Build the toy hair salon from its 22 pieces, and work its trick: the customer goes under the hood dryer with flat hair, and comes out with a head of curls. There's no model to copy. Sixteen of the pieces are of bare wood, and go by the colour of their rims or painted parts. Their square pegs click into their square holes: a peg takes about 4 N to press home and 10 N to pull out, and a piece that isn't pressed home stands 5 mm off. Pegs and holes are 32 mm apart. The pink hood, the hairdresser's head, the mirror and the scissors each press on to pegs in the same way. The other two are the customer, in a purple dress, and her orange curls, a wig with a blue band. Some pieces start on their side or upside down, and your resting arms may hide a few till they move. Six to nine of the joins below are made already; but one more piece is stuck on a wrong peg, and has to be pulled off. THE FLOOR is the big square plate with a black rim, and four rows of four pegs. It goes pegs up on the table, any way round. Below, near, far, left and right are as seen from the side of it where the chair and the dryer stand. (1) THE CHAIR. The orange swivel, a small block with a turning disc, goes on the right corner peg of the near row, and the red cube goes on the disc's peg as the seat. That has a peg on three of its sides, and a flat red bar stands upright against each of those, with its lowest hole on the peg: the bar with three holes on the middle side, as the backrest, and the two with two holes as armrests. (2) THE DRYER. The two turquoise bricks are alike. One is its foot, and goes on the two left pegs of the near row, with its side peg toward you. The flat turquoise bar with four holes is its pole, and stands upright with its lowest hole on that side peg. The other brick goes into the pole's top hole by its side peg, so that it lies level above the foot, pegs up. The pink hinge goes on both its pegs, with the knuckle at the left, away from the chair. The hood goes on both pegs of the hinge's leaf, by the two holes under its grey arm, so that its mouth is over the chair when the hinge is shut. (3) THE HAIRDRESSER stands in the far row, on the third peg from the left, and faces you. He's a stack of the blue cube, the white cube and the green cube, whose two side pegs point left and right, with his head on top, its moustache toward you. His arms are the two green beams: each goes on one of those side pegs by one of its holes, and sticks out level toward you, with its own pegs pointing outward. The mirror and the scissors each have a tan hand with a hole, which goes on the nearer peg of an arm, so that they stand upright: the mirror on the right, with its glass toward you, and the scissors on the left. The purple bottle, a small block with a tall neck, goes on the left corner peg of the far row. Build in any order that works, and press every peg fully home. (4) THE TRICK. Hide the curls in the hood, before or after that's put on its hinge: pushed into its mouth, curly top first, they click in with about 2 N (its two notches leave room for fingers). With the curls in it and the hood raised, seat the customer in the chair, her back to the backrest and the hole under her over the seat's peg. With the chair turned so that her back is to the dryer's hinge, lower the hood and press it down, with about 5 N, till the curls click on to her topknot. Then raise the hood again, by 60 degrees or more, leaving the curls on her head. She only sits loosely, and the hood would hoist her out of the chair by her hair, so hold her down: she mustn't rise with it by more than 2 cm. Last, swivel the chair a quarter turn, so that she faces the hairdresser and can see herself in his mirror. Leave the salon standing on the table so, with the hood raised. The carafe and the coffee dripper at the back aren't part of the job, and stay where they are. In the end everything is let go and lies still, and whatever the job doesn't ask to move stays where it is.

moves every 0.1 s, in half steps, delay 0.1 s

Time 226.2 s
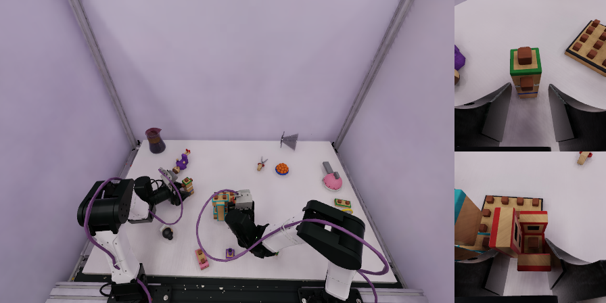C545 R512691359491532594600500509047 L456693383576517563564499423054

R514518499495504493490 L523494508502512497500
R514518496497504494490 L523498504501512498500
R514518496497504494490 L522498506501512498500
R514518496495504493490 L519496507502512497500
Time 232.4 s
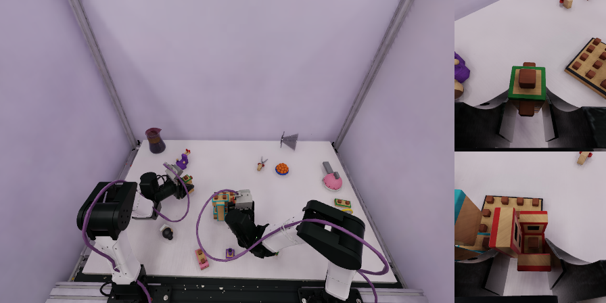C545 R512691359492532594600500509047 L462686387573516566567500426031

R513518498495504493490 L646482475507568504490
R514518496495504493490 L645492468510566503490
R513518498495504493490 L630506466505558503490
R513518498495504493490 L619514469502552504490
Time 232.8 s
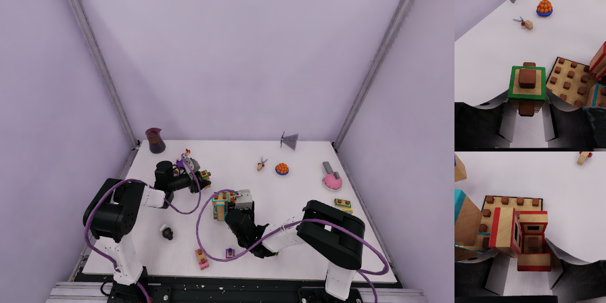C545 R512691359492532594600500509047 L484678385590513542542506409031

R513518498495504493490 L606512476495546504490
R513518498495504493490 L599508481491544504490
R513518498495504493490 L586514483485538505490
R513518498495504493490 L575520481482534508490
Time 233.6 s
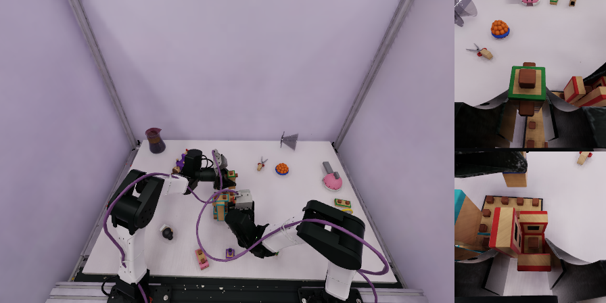C545 R512691359492532594600500509047 L511677381598516510510502401031

R513518498495504493490 L506542494495510501490
R513518498495504493490 L506528494497510501490
R513518498495504493490 L506518494500508500490
R513518498495504493490 L505516496500508500490
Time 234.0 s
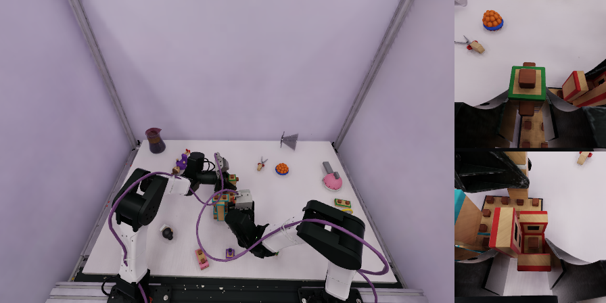C545 R512691359492532594600500509047 L511682380598518509509499400031

R513518498495504493490 L505518496498508499490
R513518498495504493490 L505516496498508499490
R513518498495504493490 L505518496498508499490
R514518499495504493490 L505516496498508499490
R513518498495504493490 L505516496498508499490
R513518498495504493490 L505516496498508499490
R514518496495504493490 L505516496498508499490
R513518498495504493490 L505516496498508499490
R513518498495504493490 L505516496498508499490
R513518498495504493490 L504510498
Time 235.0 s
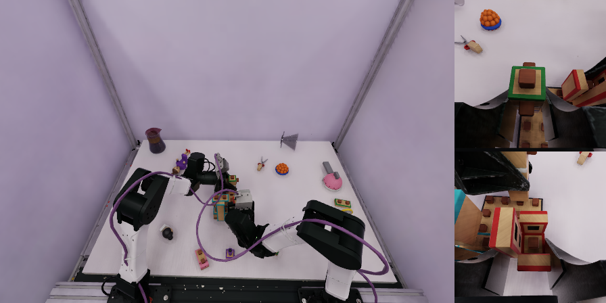C545 R512691359492532594600500509047 L511683379598518507507498400031

R513518498495504493490
R514518499495504493490
R513518498495504493490
R513518498495504493490
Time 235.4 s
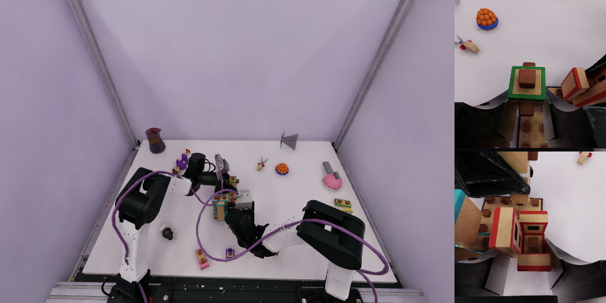C545 R512691359492532594600500509047 L512684379598517505505498400031

R514518496495504493490
R513518498495504493490
R513518498495504493490
R514518499495504493490 L496506502
R513518498495504493490 L493510505500498500490
R513518498495504493490 L493514505
R513518498495504493490 L493516505
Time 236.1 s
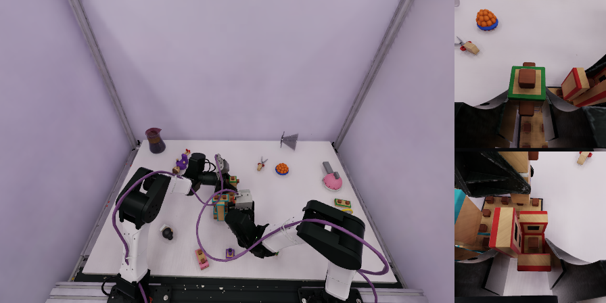C545 R512691359492532594600500509047 L512684379598517504505498400031

R513518498495504493490 L493514505
R513518498495504493490 L493510505
R513518498495504493490 L493506505
R513518498495504493490 L493504505
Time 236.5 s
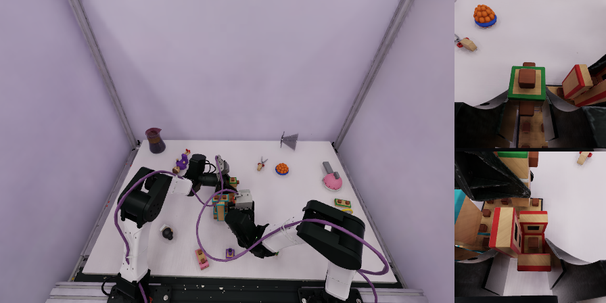C545 R512691359492532594600500509047 L512686379598518504505497400031

R513518498495504493490 L494502503
R513518498495504493490 L494504503
R513518498497504494490 L492504502
R513518498495504493490 L492504502
R513518498495504493490 L492504502
R513518498495504493490 L492504502
R514518499495504493490 L492504502
R514518499495504493490 L492504502
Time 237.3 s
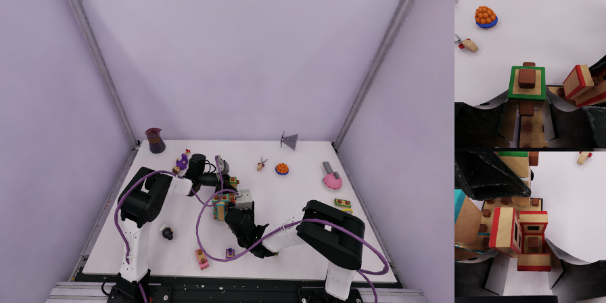C545 R512691359492532594600500509047 L512686380598517504505498400031

R513518498495504493490 L493506500
R514518496495504493490 L494506499
R514518496495504493490 L494506499
R513518498495504493490 L494506499
R513518498495504493490 L494506499
R513518498495504493490 L494506499
R513518498495504493490 L494506499
R513518498495504493490 L496506500
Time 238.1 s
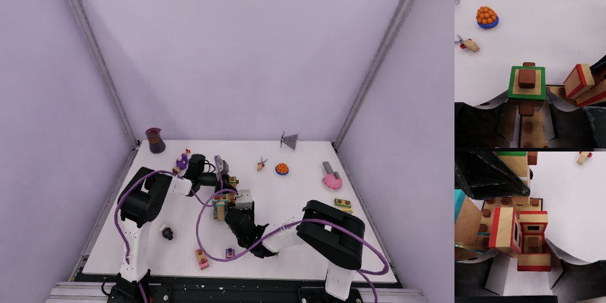C545 R512691359492532594600500509047 L511686380598517505505499400031

R513518498495504493490
R514518499495504493490
R514518499495504493490
R513518498495504493490
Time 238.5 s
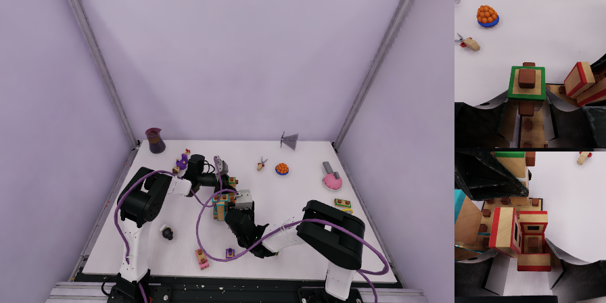C545 R512691359492532594600500509047 L511686380598517505505499400031

R514518496495504493490 L498504499501500503490
R513518498497504494490 L498504499
R513518498495504493490 L498504499
R513518498495504493490 L497506498
R513518498495504493490 L497506498
R513518498495504493490 L497508498
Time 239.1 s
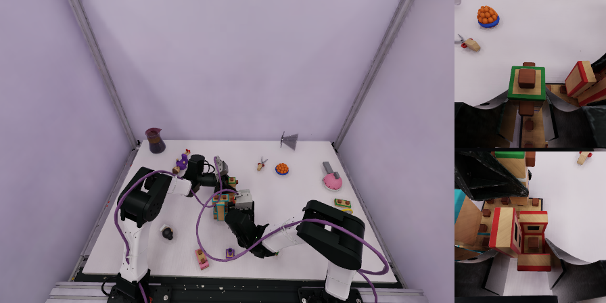C545 R512691359492532594600500509047 L511686380598517505505501400031

R513518498495504493490 L498510499
R513518498495504493490 L499512497
R513518498495504493490 L498518496
R513518498495504493490 L498522496494498503490
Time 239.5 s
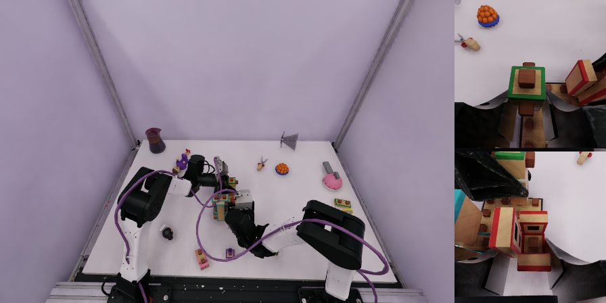C545 R512691359492532594600500509047 L511687380598517505505501400031

R513518498495504493490 L498524496494498503490
R513518498495504493490 L498524496494498503490
R513518498495504493490 L498524496494498503490
R513518498495504493490 L498524496493496505490
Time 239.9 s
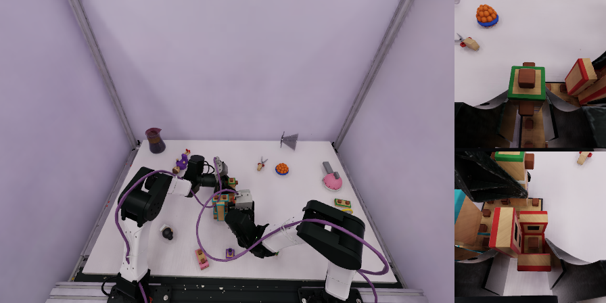C545 R512691359492532594600500509047 L511687380598517505504501400031

R513518498495504493490 L498524496493496505490
R513518498495504493490 L499524497493496505490
R513518498495504493490 L499524497493496505490
R514518499495504493490 L499524497493496505490
R513518498495504493490 L499524497493496505490
R513518498495504493490 L499524497493496505490
R513518498495504493490 L499524497493496505490
R513518498495504493490 L499520497493496505490
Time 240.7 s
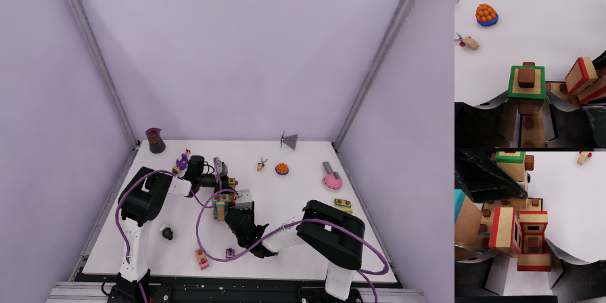C545 R512691359492532594600500509047 L511688380598517505505500400031

R513518498497504494490 L499510497495498504490
R513518498495504493490 L499508497495498504490
R514518499495504493490 L499510497495498504490
R513518498495504493490 L499508497495498504490
R513518498497504494490 L499510497495498504490
R513518498497504494490 L499508497495498504490
R513518498495504493490 L499510497495498504490
R513518498495504493490 L499510497495498504490
R513518498495504493490 L499510497495498504490
R513518498495504493490 L499510497495498504490
R514518499495504493490 L499510497495498504490
R513518498497504494490 L499508497496498502490
R513518498495504493490 L499506497
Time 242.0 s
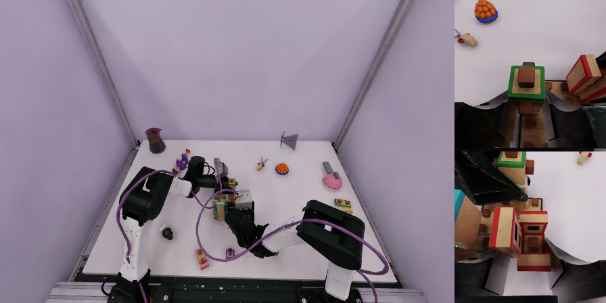C545 R512691359492532594600500509047 L511689380598518505505500400031

R513518498495504493490 L498506496
R513518498497504494490 L498504496
R513518498497504494490 L497518494492498502490
R513518498495504493490 L494530490489496503490
R513518498495504493490 L492542486485496505490
R513518498495504493490 L490546485483496506490
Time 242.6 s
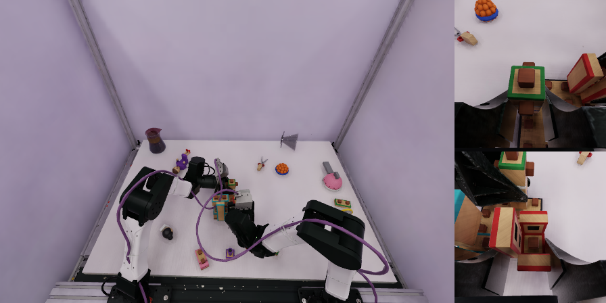C545 R512691359492532594600500509047 L511690380598518506506500400031

R513518498497504494490 L489554482479496509490
R514518499497504494490 L489556480478496510490
R513518498495504493490 L487562479476496509490
R513518498495504493490 L486566476475496511490
R513518498497504494490 L484570475472494512490
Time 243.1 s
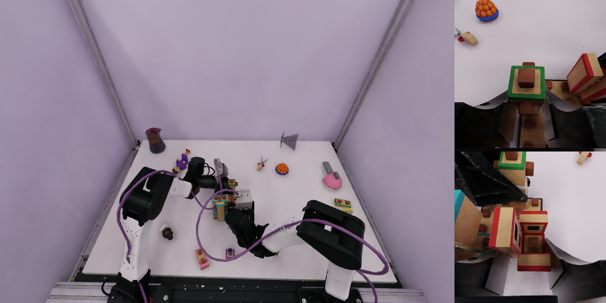C545 R512691359492532594600500509047 L510690380598518506506500400031

R513518498495504493490 L484576472471494514490
R513518498495504493490 L484580472469494514490
R513518498497504494490 L484580472469494514490
R513518498497504494490 L484580472469494514490
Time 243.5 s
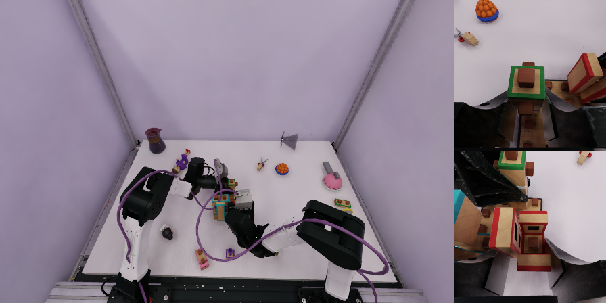C545 R512691359492532594600500509047 L510690380598518506506500400031

R513518498495504493490 L484580472469494514490
R514518499495504493490 L484578472469494514490
R513518498497504494490 L484580472469494514490
R513518498495504493490 L484580472469494514490
R513518498495504493490 L484580472469494514490
R513518498495504493490 L484580472469494514490
R499496502501502503490 L489550480481496510490
R484474507507500511490 L495520488491500504490
R486476508506500510514 L501492498502502497490
R486476508506500510511 L506464506512504491490
R486476508506500510510 L506466506511504493530
R488476509507502508500 L505468507511504493530
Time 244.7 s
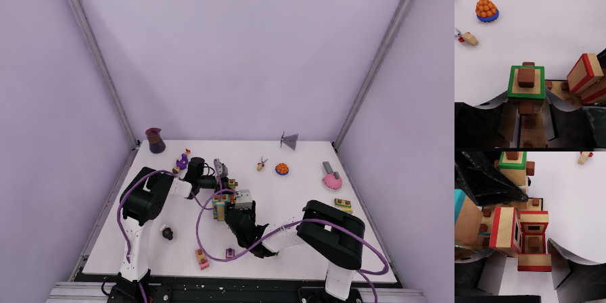C545 R512691359491532594600501509057 L510690380598518506506500400031

R488476509507502508500 L506468506511504493529
R490476510507502508500 L506468506511504493500
R488476509507502508500 L506468506511504493500
R488476509507502508500 L506468506511504493500
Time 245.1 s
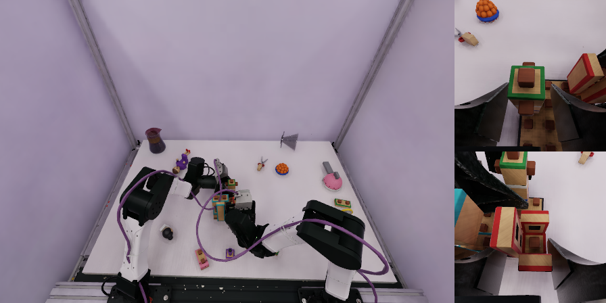C545 R512691359491532594600501509057 L510690380598518506506500400060

R488476509507502508500 L506468506511504493500
R491470495507498508500 L506468506511504493500
R497464482507494508500 L504470505510504494500
R502452453505486507500 L489474503507500495500
R507438428506480506500 L471476502502496497500
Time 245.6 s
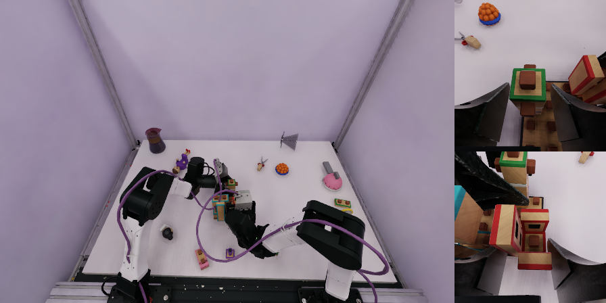C545 R512692358490533594599500511057 L511689380598516507506503400060

R531430421501480491500 L439474502501488498500
R559440425495482472500 L411468502499482497500
R597468447487490446500 L398448492487470502500
R621496461480494426500 L398430485475462504500
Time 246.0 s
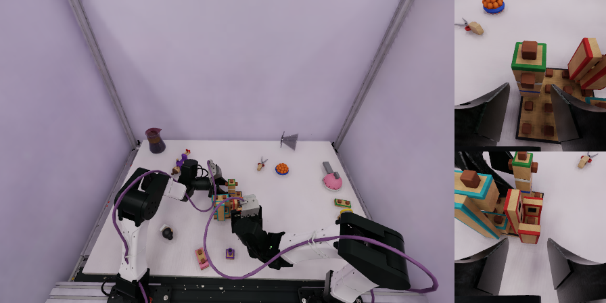C545 R516682347482533593598497520057 L502690380598518513513499401060

R633514477473494411500 L407428469458456508500
R640518488470496404500 L410436464445450512500
R641504500465494408495 L414462457434444515500
R635490506464492415495 L415486451423440518500
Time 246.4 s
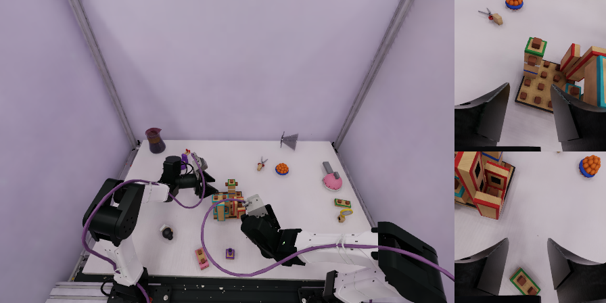C545 R534683343495549587589463526057 L488677377593522529532488406060

R634486508456486420495 L422504443419436520500
R635484506453484422500 L425512441420432523500
R633482505446478430500 L429514439423428525505
R633478505441474434500 L432512438427426527505
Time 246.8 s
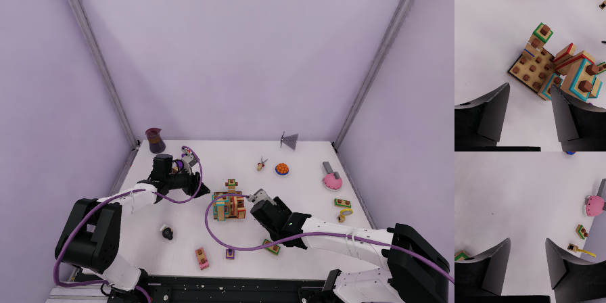C545 R554684346516565574569439538052 L479673371580541544558465426060

R632474507437470445500 L436506438436422528500
R631472509433468452500 L440498440442420529500
R631472509430464462500 L441490443453420530500
R629474508426460469500 L439486446459416532500
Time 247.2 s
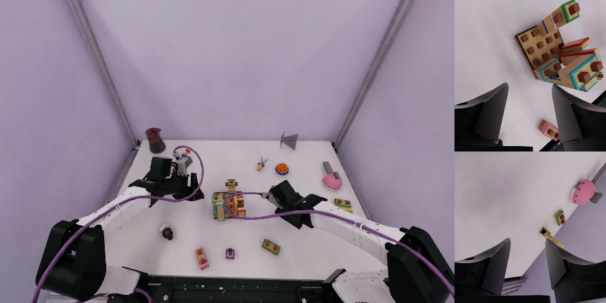C545 R576681348531579553550439561052 L471674362557564552582457462064

R622482505424456479500 L433494448464414535500
R613486505426454488500 L430504446466412536500
R597488503434452499500 L423514444473412540500
R587486501439452506500 L419520444478410543500
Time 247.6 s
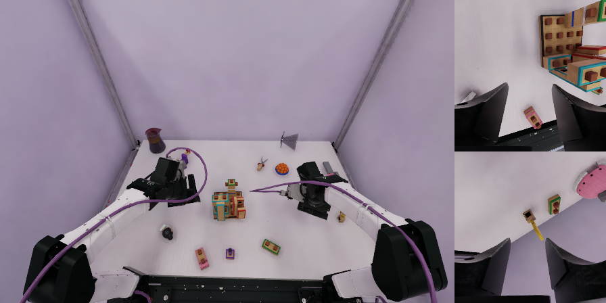C545 R597679350534590527537461584052 L466673354528579554594466500064

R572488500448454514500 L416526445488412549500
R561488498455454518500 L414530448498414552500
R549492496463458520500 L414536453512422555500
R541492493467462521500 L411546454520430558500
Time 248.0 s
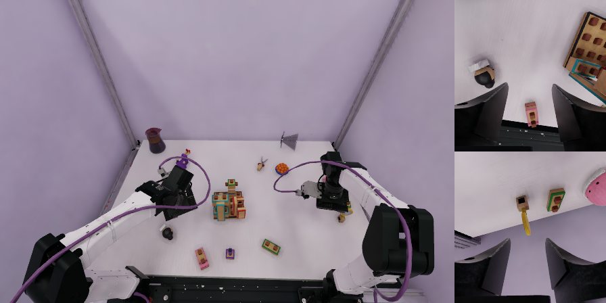C545 R611678351527596510524483596052 L460678346494585552592485535064

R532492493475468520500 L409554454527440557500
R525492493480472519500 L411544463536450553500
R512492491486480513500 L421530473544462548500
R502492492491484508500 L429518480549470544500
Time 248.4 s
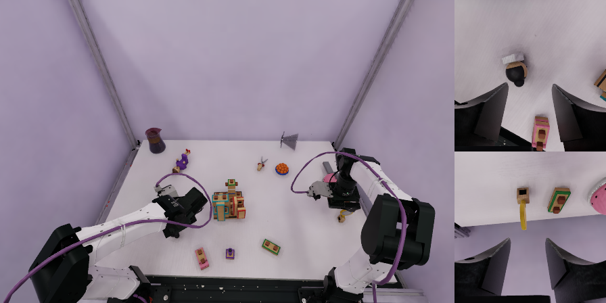C545 R617677352518598502513496599052 L453687338464577553584501555064

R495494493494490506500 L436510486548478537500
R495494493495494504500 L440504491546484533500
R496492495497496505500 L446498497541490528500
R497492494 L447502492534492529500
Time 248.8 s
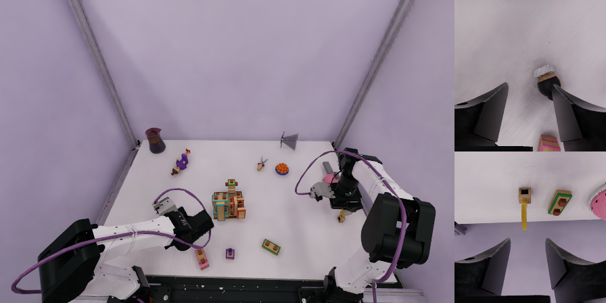C545 R618678351516599500508498600052 L449692335453561564579497561064

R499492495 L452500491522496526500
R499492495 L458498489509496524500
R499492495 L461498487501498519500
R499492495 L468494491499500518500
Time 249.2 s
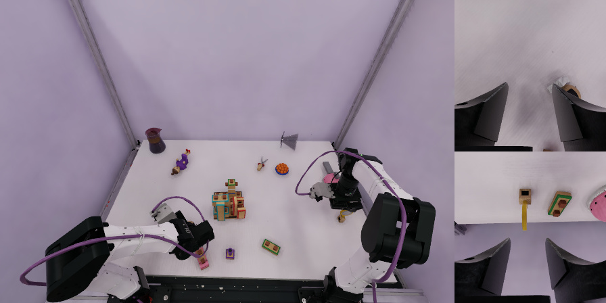C545 R617678351516599500507499600052 L447693335448551569577493563064

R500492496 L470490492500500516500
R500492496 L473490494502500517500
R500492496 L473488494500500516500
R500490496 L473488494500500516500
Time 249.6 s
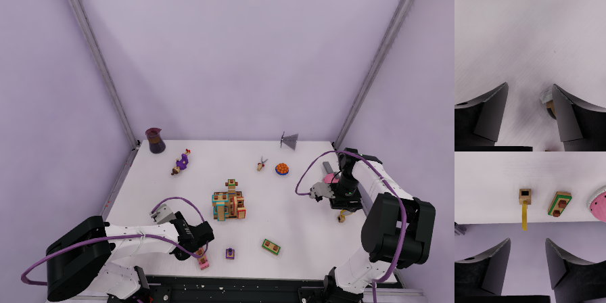C545 R617678351516599500507499600052 L446693335448551569577493563064

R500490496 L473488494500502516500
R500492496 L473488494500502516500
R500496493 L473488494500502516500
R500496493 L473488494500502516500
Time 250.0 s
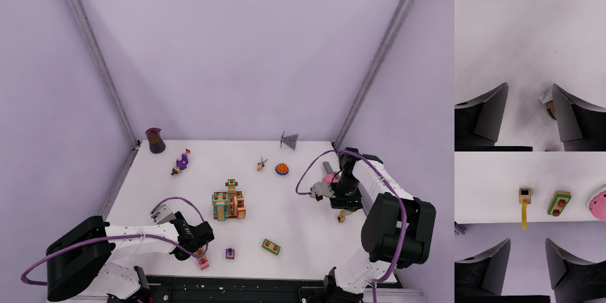C545 R617677351515599500507499600052 L446693335448551569577494564064

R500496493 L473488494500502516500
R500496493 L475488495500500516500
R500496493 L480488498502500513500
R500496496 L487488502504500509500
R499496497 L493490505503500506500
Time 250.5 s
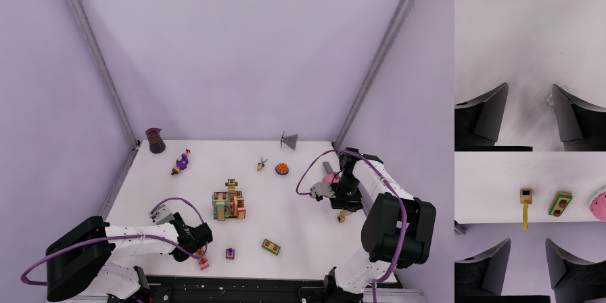C545 R617677351515599499507500600052 L443693333445549568577498563064

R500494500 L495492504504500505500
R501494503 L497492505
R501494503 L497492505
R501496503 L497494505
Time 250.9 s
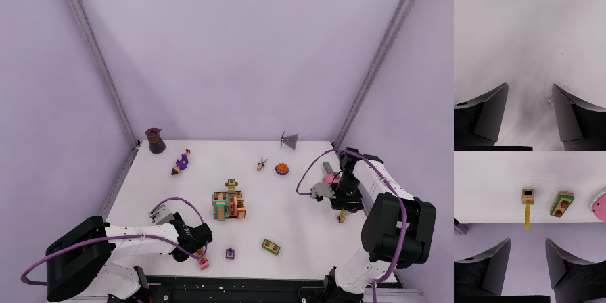C545 R617677350514599499507500600052 L443693333445549568577499563064

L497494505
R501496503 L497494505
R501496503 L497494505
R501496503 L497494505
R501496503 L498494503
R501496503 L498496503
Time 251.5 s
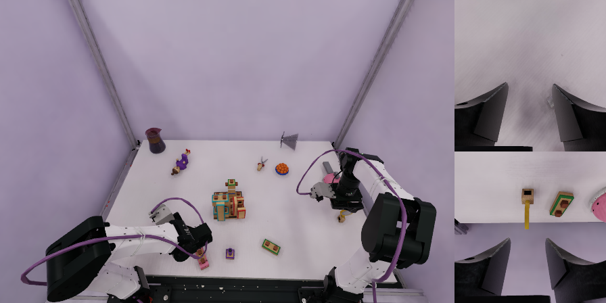C545 R617677350514599499507500600052 L443692334445548568578499563064

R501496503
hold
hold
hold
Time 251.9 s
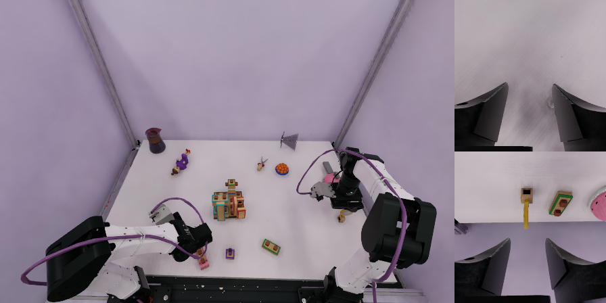C545 R617677351514599499507500600052 L443692334445547569578499563064

hold
L505492499490508501500
L511486497481516505500
R501508498 L519474495468530507500
R501516498 L529466494458540506500
R504524498 L536466490448552510500
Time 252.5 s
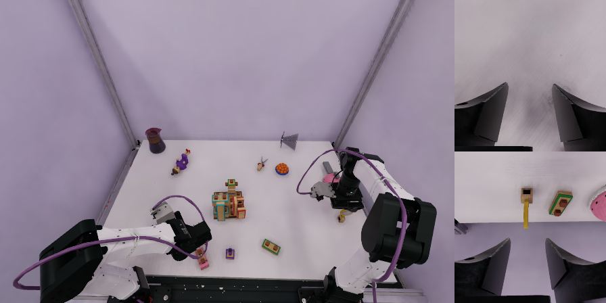C545 R617677351514599499507500600052 L443689334448549570582505557064

R505532496 L537470487444562514500
R505538496 L537480484440570521500
R505542499 L538486485441574522500
R506540501501498498500 L541490489445574524500
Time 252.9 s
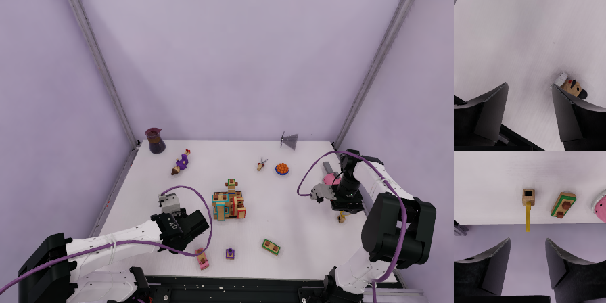C545 R618679350514599499507500600052 L446684333460561569592523533064

R505542503 L540494491448576523500
R505542503 L541494493450576522500
R505542503 L541496496450578522500
R506540501 L543498497453578521500
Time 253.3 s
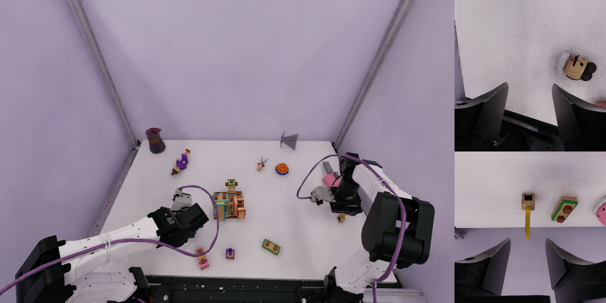C545 R618683350514599499506500600052 L448682331471572563591541495064

R504538500 L543500497454580520500
R504536500 L541504496456580521500
R504534500 L543504497457580519500
R503534499 L545504498458582517500
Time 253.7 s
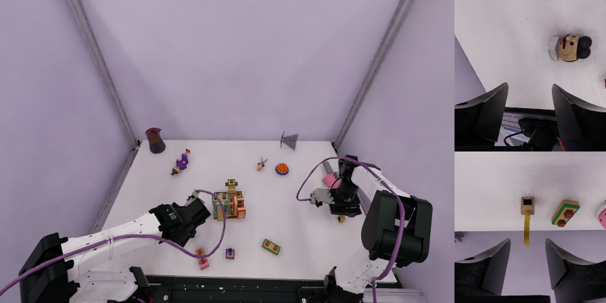C545 R619686350515599500506500600052 L450682331479581556576549457064

R504532498 L545504498459582516500
R502530497498500499484 L542506499460582514500
R502530497498500499484 L544506500461584512500
R501526498498500499488 L545510503462582510500
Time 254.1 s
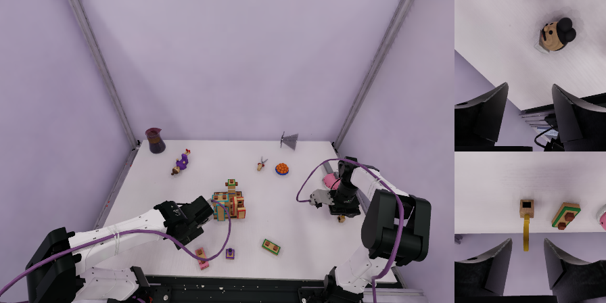C545 R619688350515599500506499600042 L453683330486588546549546426064

R502524497 L546510504461582508500
R502520497 L548514505463578504500
R500518496 L547514506464574502500
R500518496 L547518506465568501500
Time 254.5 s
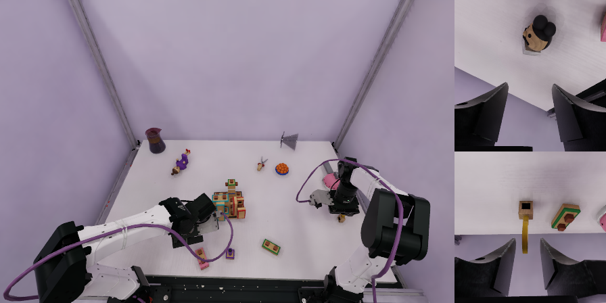C545 R619688350515599500506499600036 L455685331490594534516535408064

R500518496 L548520509468564500500
R500518496 L547522511470558496500
R500518496 L547522511471552495500
R500518496 L547520511473546491500
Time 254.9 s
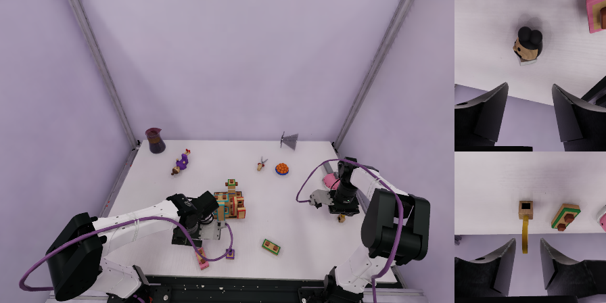C545 R620689350515599500506499600036 L457688332490597523488522403064

R500518496 L547518511475542491500
R500512496 L544516507478536490500
R501504498 L543514506479530488500
L537510503485522487500
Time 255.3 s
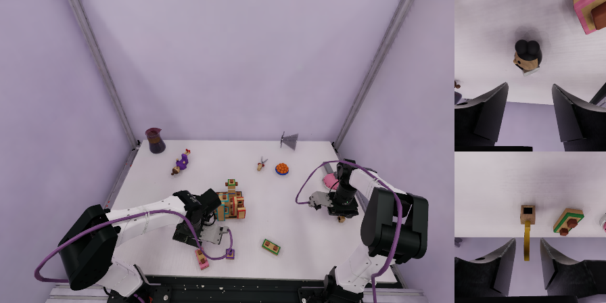C545 R619691350514599499506500600036 L459690334490598515472512405064

L532506500487514486500
L529502498490510485500
L529502498493508484500
L529502498493506484500
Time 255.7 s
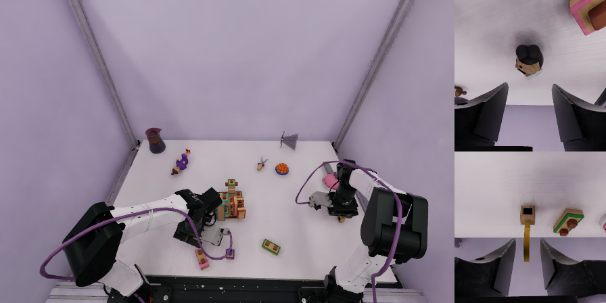C545 R619691350514599499506500600036 L460691335490599513466509406064

L529502498493504484500
L529502498493504484500
L529502498493504484500
L529502498493504484500
L527502497493504484500
L527502497493504484500
